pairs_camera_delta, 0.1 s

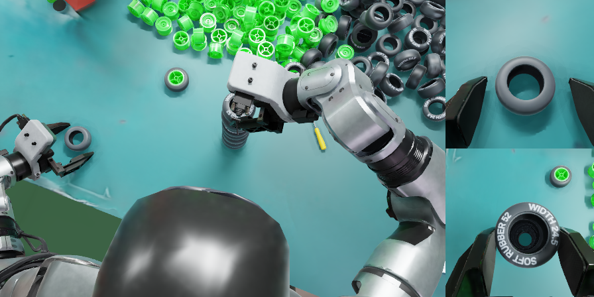R 27 -60 555, -62 4 78, 28 -92 27, 46. L -285 -15 725, 61 -39 69, 66 74 -17, 72. Camera 722, 0 -21 -98

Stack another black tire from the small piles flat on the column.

R: position x=+0 y=+1 z=+6 rotation rx=+0.1 ry=-0.1 rz=-0.2 grip=-7 | L: position x=+3 y=-2 z=+6 rotation rx=+0.3 ry=-0.2 rz=-0.6 grip=-3
